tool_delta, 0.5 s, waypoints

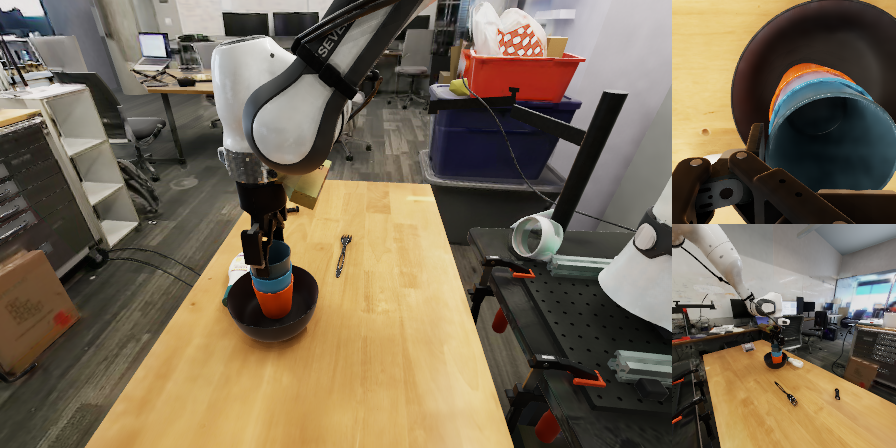R -116 371 461, 0 100 0, -15 0 -99, 82. Camera 507, 0 54 84, 100 0 0

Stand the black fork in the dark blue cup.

R507497472501501497506
